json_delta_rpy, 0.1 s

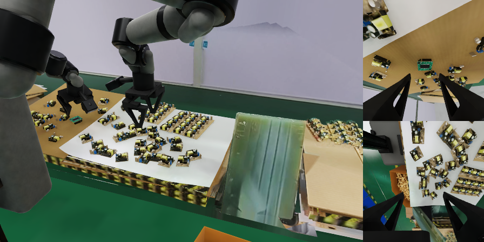R 300 -185 148, -1 -1 -100, 100 -2 -1, 89. L 437 174 47, 15 31 -94, -91 41 -1, 62. Camera -343 -499 522, 83 27 -48, 31 -95 0

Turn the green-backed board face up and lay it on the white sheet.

{"left": {"position": {"x": -0.2, "y": 0.2, "z": 0.5}, "grip": 0.71}}
